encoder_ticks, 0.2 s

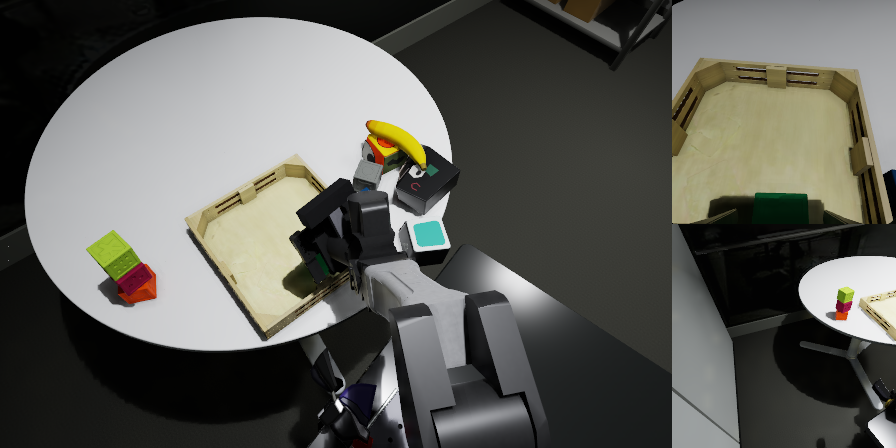R joints -38 115 62 13 -26 -21, 415 -250 70, 82 -8 -57, -9 -100 1, 74. Camera 160 12 767, 33 -39 -86, -75 -66 1
1611,3361,2756,2201,1747,1808,74

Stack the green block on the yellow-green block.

1615,3390,2774,2194,1746,1809,74
